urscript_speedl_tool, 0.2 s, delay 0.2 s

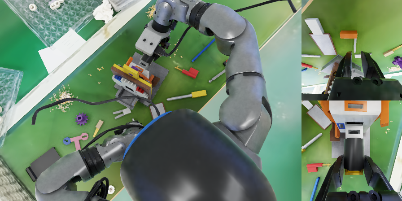R -1 669 270, -26 87 -42, -87 -2 50, 33. L -50 713 51, -8 97 24, -96 -1 -27, 18. Camera 765, 0 98 19, 100 0 0

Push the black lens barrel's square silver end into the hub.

speedl(in_tool([0.009, 0.000, 0.005, 0.00, 0.00, 0.00]), a=5) # right
rq_move(255) # right
speedl(in_tool([0.000, 0.000, 0.000, 0.00, 0.00, 0.00]), a=5) # left
rq_move(200) # left
